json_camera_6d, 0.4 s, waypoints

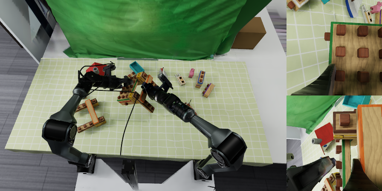R 13 -36 877, -48 -30 83, 62 56 56, 31. L -92 -59 911, 69 5 72, 72 -14 -68, 91. Camera 977, 0 -46 -89
{"right": {"position": [0.013, -0.036, 0.877], "rotation": [0.627, -0.775, 0.082, 0.615, 0.557, 0.557], "gripper": 0.031}, "left": {"position": [-0.092, -0.059, 0.911], "rotation": [-0.068, -0.988, 0.137, 0.724, -0.143, -0.675], "gripper": 0.091}}

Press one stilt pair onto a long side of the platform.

{"right": {"position": [0.014, -0.034, 0.879], "rotation": [0.621, -0.779, 0.081, 0.619, 0.552, 0.558], "gripper": 0.000}, "left": {"position": [-0.092, -0.059, 0.909], "rotation": [-0.053, -0.991, 0.123, 0.727, -0.122, -0.676], "gripper": 0.091}}
